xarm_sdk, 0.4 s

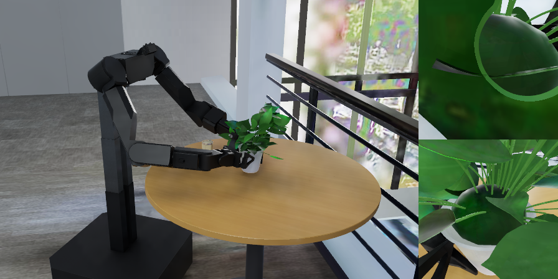R 560 -39 110, 46 86 -21, 88 -47 1, 88. L 580 -10 75, 46 -89 -6, -89 -46 0, 92. Camera 999 -1660 797, -33 88 -34, 94 35 0
right.set_servo_cartesian([560.5, -39.2, 110.1, 177.7, -77.6, 64.3])
right.set_gripper_position(745)
left.set_servo_cartesian([580.0, -9.6, 74.9, 179.6, -86.5, -62.4])
left.set_gripper_position(786)

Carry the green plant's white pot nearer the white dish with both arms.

right.set_servo_cartesian([561.5, -46.5, 108.9, 179.1, -77.9, 62.5])
right.set_gripper_position(704)
left.set_servo_cartesian([579.2, -19.8, 74.1, 183.2, -85.7, -66.6])
left.set_gripper_position(614)
